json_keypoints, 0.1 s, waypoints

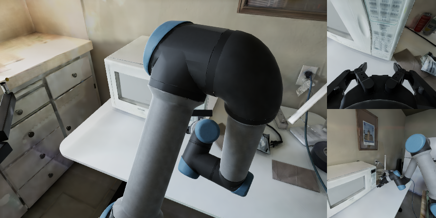R 572 106 89, 70 26 -67, 35 -94 0, 85. Camera -129 -6 728, 75 28 -60, 35 -94 1
{"arm": {"points": [488.4, 75.3, 169.7, 553.5, 155.3, 89.0, 590.1, 56.9, 89.2]}}

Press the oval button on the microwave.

{"arm": {"points": [486.8, 77.3, 167.9, 551.2, 157.3, 86.6, 587.2, 58.8, 85.8]}}
